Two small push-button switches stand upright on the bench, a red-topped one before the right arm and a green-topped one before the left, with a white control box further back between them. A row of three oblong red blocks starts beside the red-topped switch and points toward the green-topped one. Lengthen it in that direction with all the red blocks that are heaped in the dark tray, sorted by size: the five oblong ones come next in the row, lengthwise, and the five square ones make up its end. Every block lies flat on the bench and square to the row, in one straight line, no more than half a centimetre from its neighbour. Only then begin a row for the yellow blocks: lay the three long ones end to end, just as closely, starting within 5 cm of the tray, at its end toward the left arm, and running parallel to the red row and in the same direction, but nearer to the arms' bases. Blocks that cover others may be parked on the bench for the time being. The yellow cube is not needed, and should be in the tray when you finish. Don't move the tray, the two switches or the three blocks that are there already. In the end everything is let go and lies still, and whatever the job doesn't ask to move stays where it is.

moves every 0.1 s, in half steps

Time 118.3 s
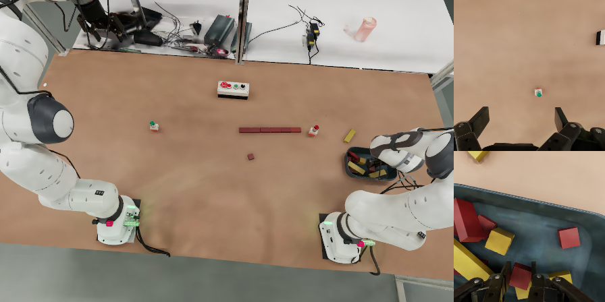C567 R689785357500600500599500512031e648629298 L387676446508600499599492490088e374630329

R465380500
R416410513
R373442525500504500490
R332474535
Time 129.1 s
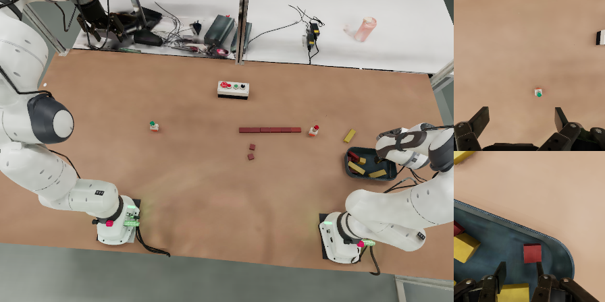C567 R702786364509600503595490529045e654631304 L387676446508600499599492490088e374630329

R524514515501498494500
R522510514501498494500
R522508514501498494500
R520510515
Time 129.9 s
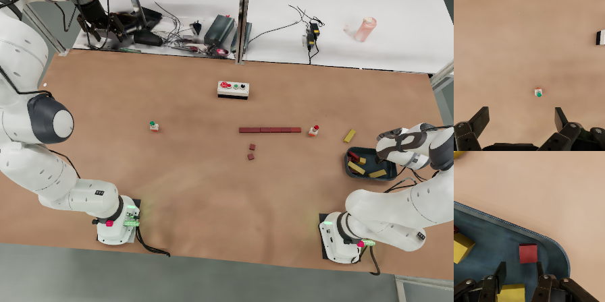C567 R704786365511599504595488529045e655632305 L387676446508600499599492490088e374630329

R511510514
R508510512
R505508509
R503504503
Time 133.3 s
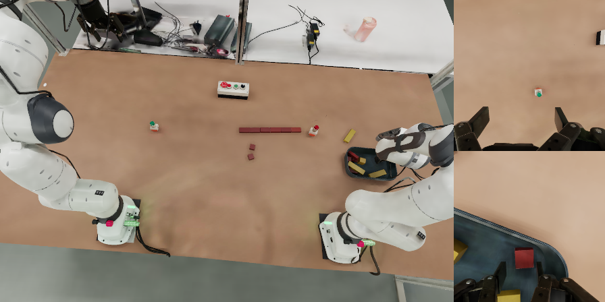C567 R705789366512599503594488530045e657633308 L387676446508600499599492490088e374630329

R505524504
R504524506
R506522507
R506522507
R506522507
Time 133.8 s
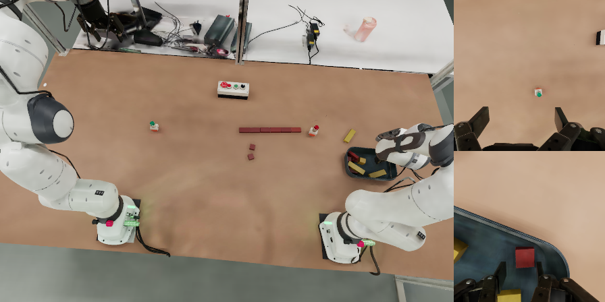C567 R705789366512599503595488530045e657633308 L387676446508600499599492490088e374630329

R506522507
R504522506
R504518506
R503512508
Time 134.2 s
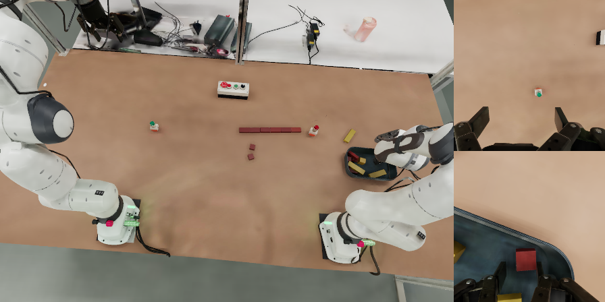C567 R705792365512599504595488530045e658634310 L387676446508600499599492490088e374630329

R505504509
R508498508
R507494505
R504496502
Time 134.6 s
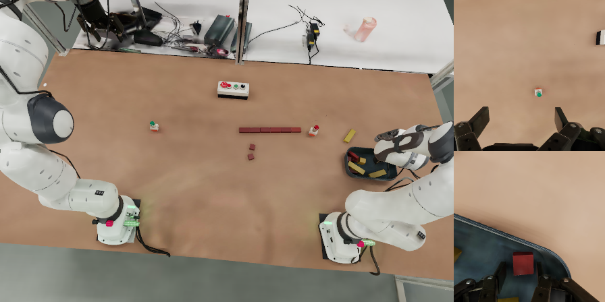C567 R706792367512599504595487530045e659635311 L387676446508600499599492490088e374630329

hold
R499498497
R497498497
R497498497
R497498497
R497498497
hold
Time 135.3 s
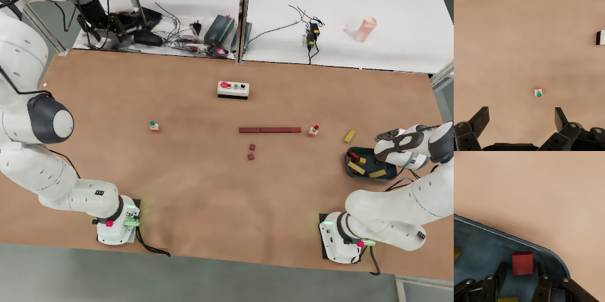C567 R706792367512599504595488530045e659635311 L387676446508600499599492490088e374630329

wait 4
R500494500
R500492500
R500492500
R500492500
R498492499502500501460
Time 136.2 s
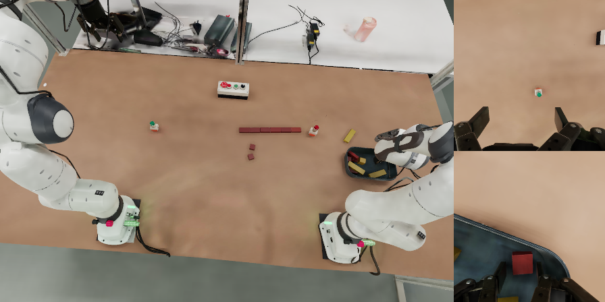C567 R706792367512599503595488530045e659635311 L387676446508600499599492490088e374630329

R498492499502500501460
R498494499502500501460
R499494497502500501471
R499496497500500500473
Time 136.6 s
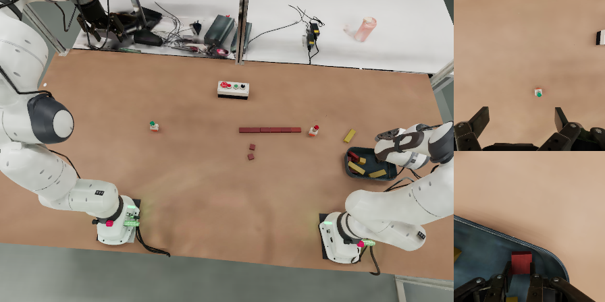C567 R706791367512599504594487530027e659635310 L387676446508600499599492490088e374630329

R498496495500500500473
R498498495499500502473
R498500495
R497500497
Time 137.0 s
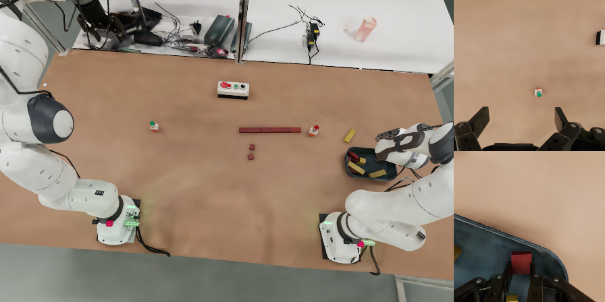C567 R706791367512599503595488530027e659634310 L387676446508600499599492490088e374630329

hold
hold
R492486494
R490470489
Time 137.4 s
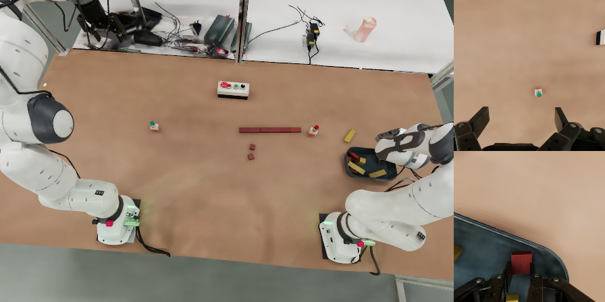C567 R706790366511599503595488530027e658634309 L387676446508600499599492490088e374630329

R485432489
R485398489
R466386492
R451386492
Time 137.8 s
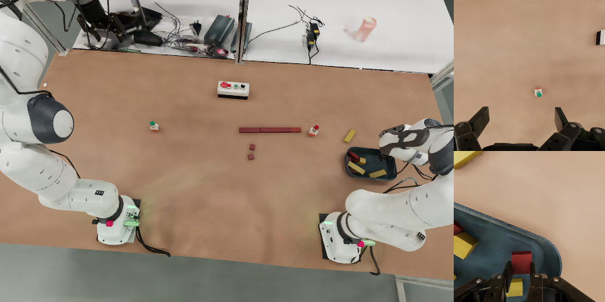C567 R703779366511599502595489530027e651629300 L387676446508600499599492490088e374630329

R405418493503504499490
R366448498502506501490
R330478500502510501490
R310496500503512503490
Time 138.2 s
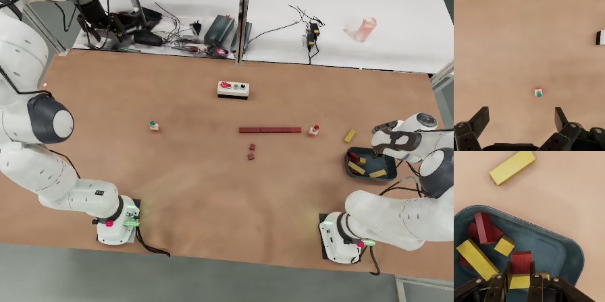C567 R685771365510600502595490529027e639626288 L387676446508600499599492490088e374630329

R306504498503512503490
R309508497503514503490
R314506497504514502490
R313506499504516502490
